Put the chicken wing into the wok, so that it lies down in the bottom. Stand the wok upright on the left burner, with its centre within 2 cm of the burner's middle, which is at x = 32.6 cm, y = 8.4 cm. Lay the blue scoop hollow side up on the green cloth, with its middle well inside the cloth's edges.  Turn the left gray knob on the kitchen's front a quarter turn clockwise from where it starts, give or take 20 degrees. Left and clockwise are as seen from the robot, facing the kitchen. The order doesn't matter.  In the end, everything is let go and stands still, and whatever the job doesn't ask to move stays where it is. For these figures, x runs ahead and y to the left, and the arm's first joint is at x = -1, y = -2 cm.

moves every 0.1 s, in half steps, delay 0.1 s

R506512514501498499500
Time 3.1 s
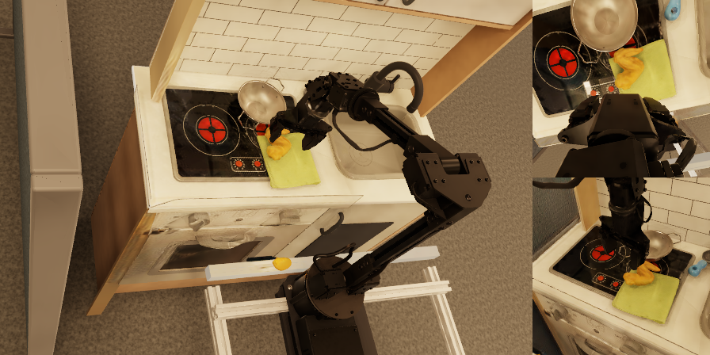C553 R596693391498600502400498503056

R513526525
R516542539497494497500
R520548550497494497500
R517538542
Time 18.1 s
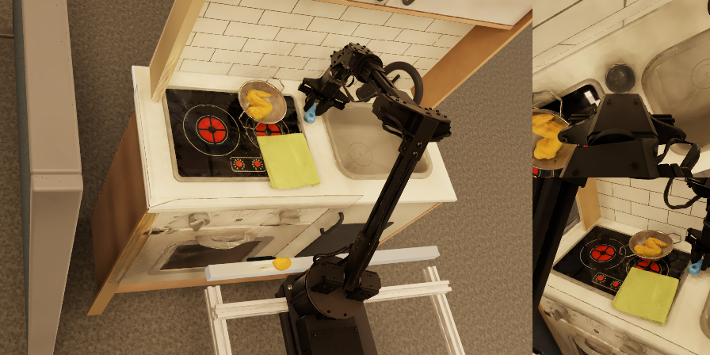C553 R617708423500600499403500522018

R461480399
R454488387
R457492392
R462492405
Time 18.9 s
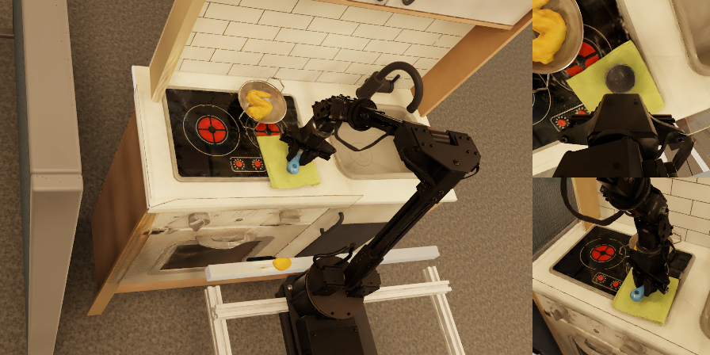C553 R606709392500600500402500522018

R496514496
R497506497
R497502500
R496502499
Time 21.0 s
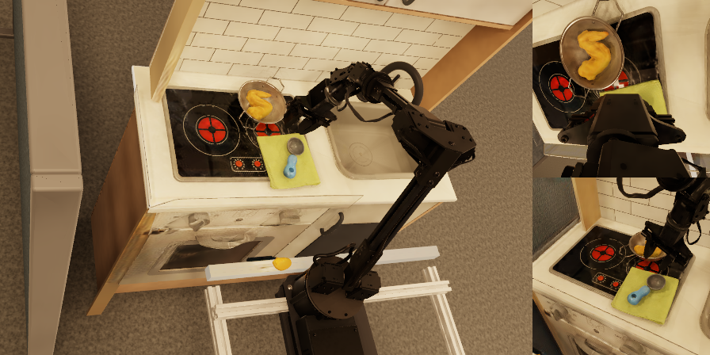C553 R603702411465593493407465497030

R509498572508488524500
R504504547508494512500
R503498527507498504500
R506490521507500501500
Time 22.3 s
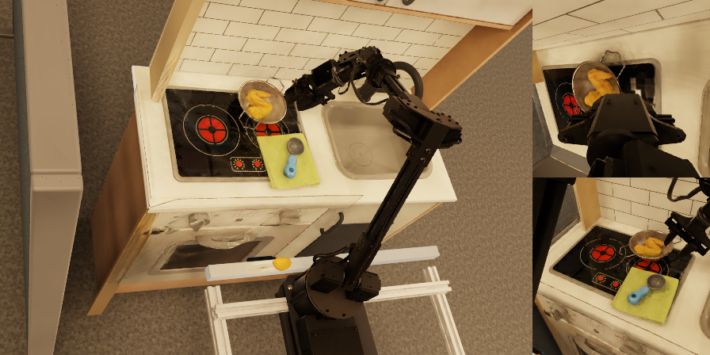C553 R603704421455589494412454490030

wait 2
R487514497499498499494
R477528490497496497494
R474534490497498500492
R478542489497500500495
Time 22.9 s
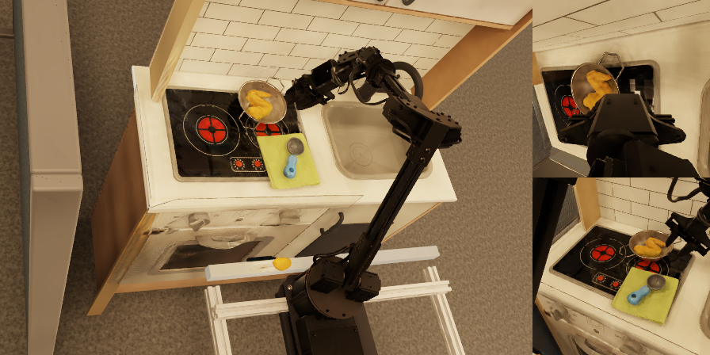C553 R603705422455589496411455490023

R482534487
R486530482493498499500
R490524481492498501500
R493520481493498499500
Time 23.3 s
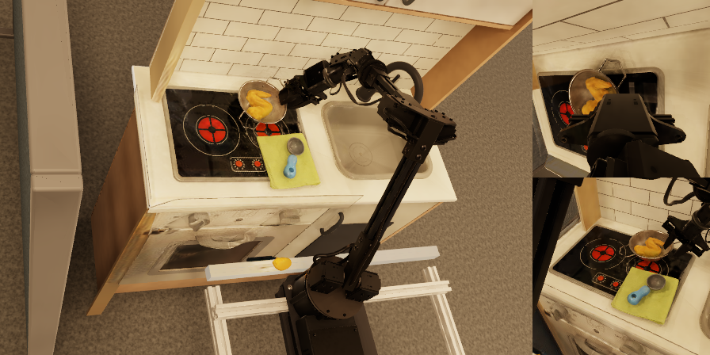C553 R601708422455589497411455489021

R495516482493500499500
R493514483494500500500
R493514483494500500500
R495514482494500500500
R496512483494498500500
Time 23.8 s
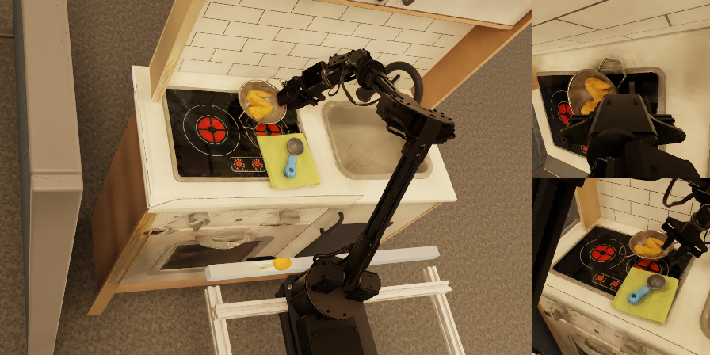C553 R600709422455589496411455490021

R498508490
R498504496
R498504496
hold
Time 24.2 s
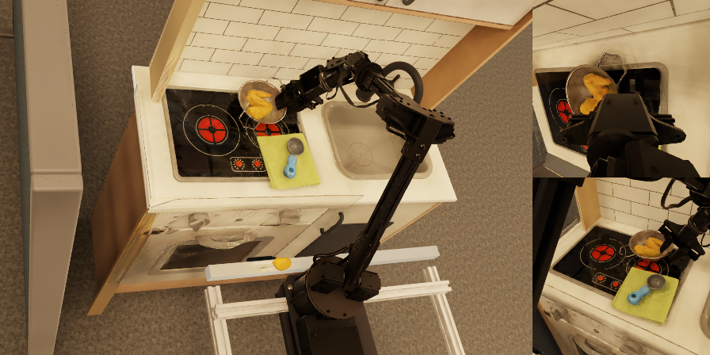C553 R600709421455589495411455490021

hold
R501502499500500500492
R500500500500500500492
R500498500500500500488
R500500500500500500490
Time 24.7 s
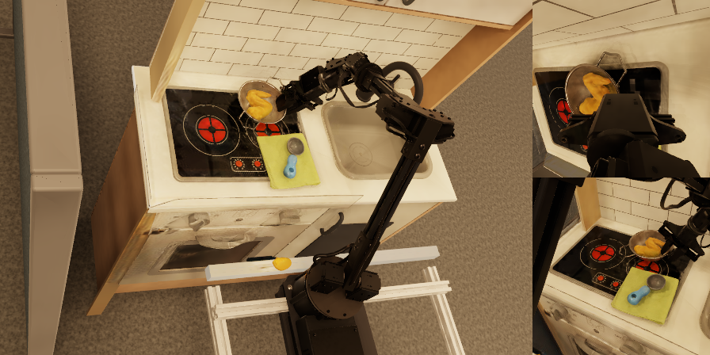C553 R600710421455589495412455490009

R500500500500502500492
R500500500499500499494
R500500500500500500495
R500500500500500500495
R501486499
R501470493497500497494
R476466479500500497494
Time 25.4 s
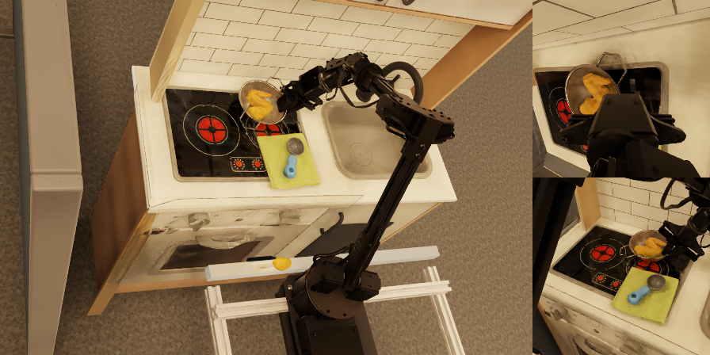C553 R600709420454589494412454491006

R448466468504502501494
R428476452
R419484444
R424490444
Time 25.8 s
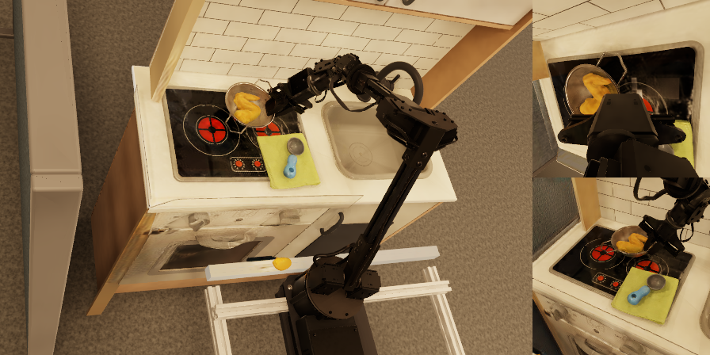C553 R589706411455589494411455491006

R432490450
R453508466500498500494
R472524478
R487524491
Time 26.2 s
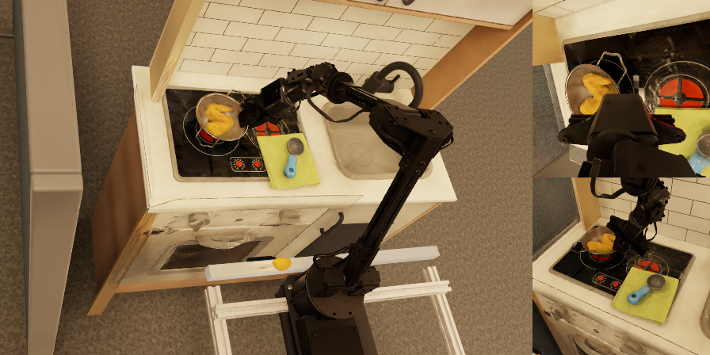C553 R578707404455589495411455490006

R497518497
R499510501
R500502500
hold
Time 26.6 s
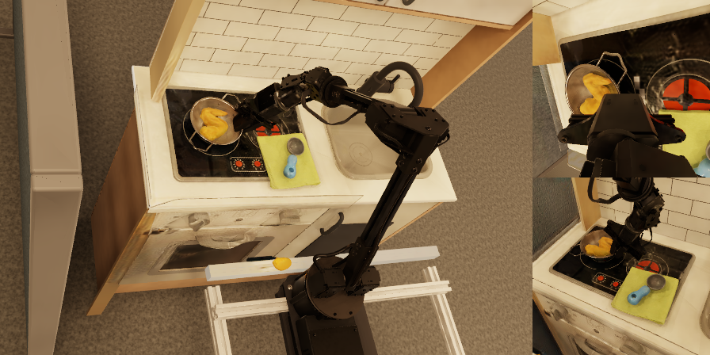C553 R578710404455589495411455491006

hold
R500500500500498500540
R500500500500498500540
R500500503500500500536
R500500500500500500516
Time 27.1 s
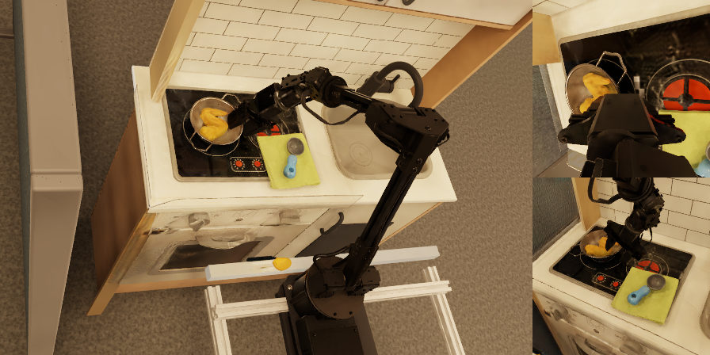C553 R578710403455589495411455491046

R513476509503500500505
R527454518504502498500
R519454493519480488500
R508456473540454476500
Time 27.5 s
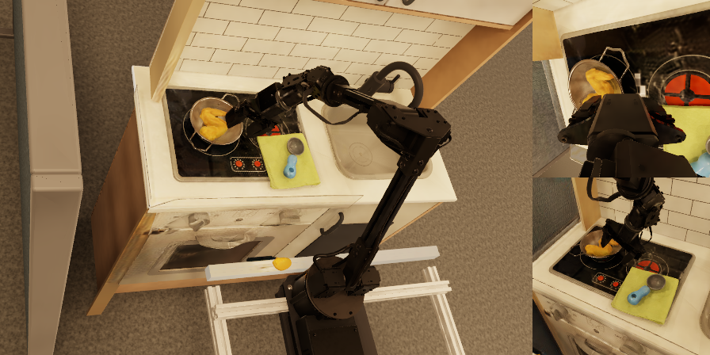C553 R580706403458590495411457485050

R494468449549432466500
R483482434548422457500
R476484433544418453500
R477484432538418451500
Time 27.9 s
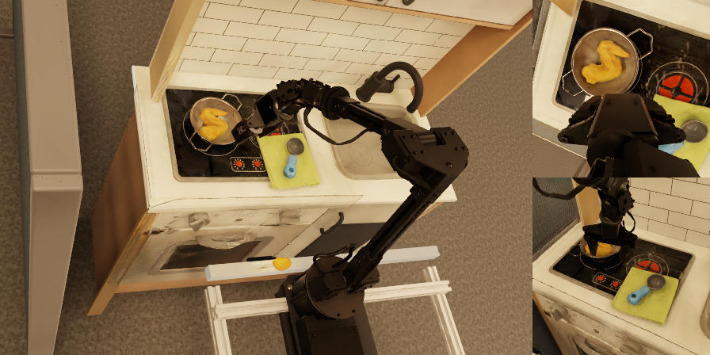C553 R580702392486598511425496434050

R479484433529418446500
R479484433523416441500
R479488433515416435500
R480490432512418433500
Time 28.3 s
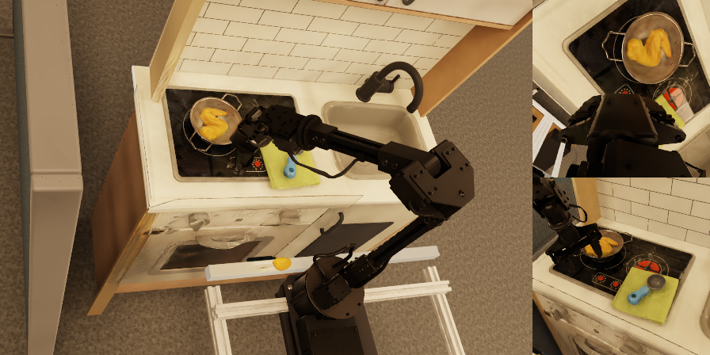C553 R577700380516595527479530407050

R474486436506420430500
R465482440501422429500
R465488443494426425500
R466492445490432424500
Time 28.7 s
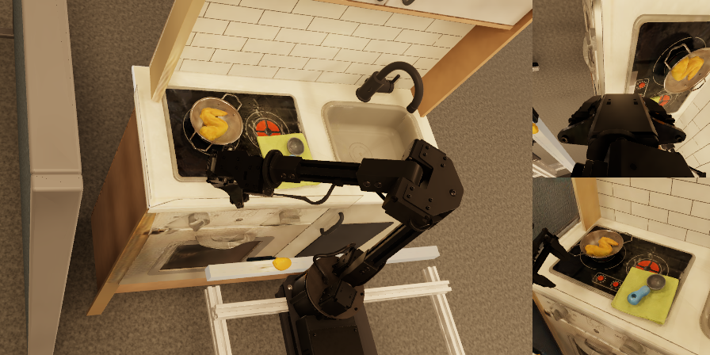C553 R576698367546579541543521412050

R462500456485438423500
R461508463483442423500
R466520469477450421500
R467528474474456418500
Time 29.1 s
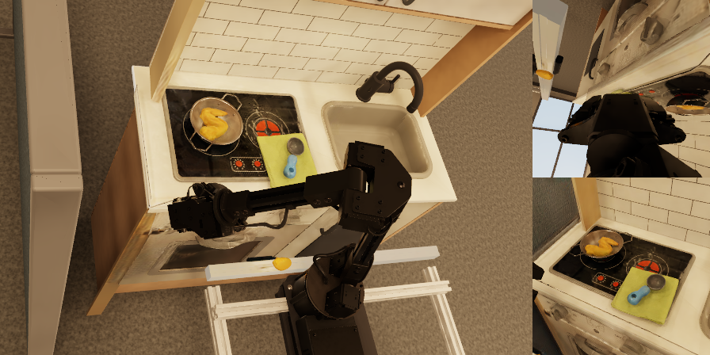C553 R574700358567552552572470438050

R471538482470466417500
R472546486468470415500
R477552490467480414500
R478556491465486416500
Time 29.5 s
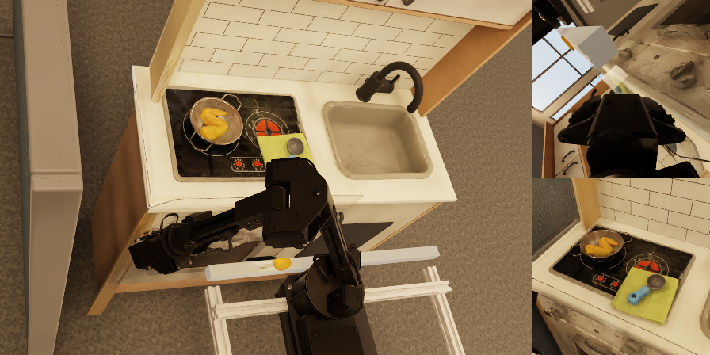C553 R572708355579519558544416468050

R481566494467494423500
R486574498470498428500
R492582512477504448500
R500588524484506464500
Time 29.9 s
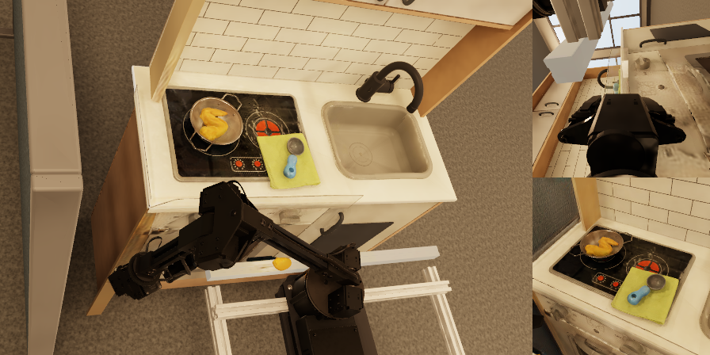C553 R573721354581490558494401492050

R497560540492504482500
R493534550498504493500
R488514543
R484508534502502507500
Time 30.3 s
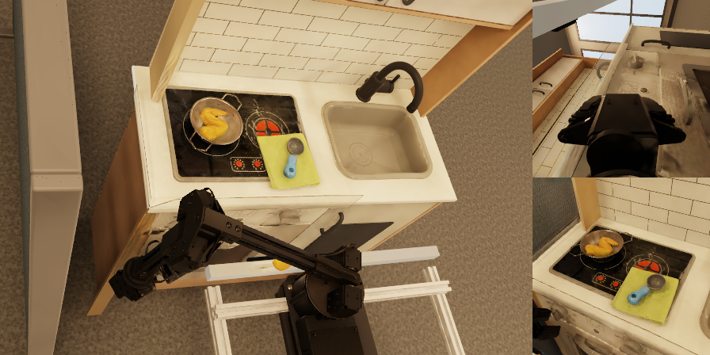C553 R574729361580483558482402497050

R484504521502500507500
R485504511502500507500
R483502507502500507500
R483504507502500507500
